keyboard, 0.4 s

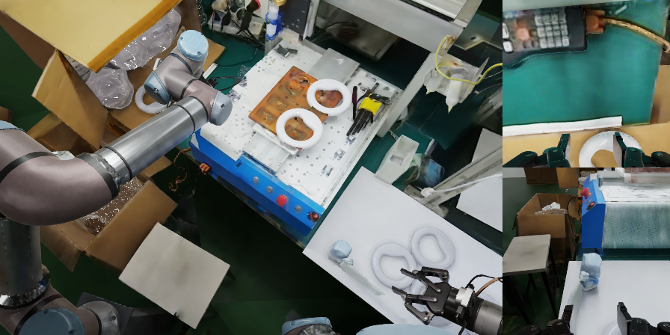R 393 862 57, -64 62 46, 59 1 81, 49. L -232 863 666, -29 93 25, -66 -1 -75, 49. Camera 994, 0 91 41, 100 0 0

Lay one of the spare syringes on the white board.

R> x1 L> x1
